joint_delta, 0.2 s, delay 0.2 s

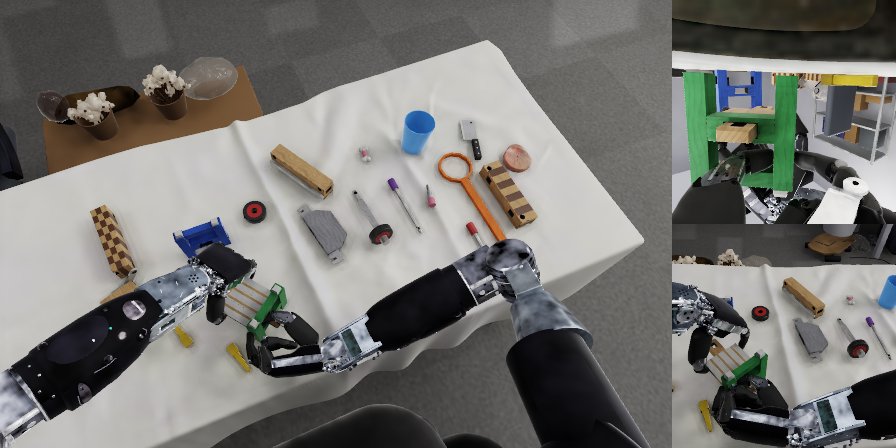R joints -65 -29 89 -100 125 13 19, 323 45 65, 82 57 -8, -57 82 -3, 15, tips 27 23 142, 16 61 140, 2 26 75, -14 30 76, -32 34 79. L joints -88 41 -95 -81 -4 13 -29, 394 58 51, -3 1 -100, 64 -77 -2, 71, tips -15 1 142, -7 94 137, 6 33 70, 22 35 69, 39 39 69. Camera 125 -7 764, 41 -18 -89, -39 -92 1

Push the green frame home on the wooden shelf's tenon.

R500499500499499499500485t500499500i500500500 L482500488480478532492454t499500500i500499500
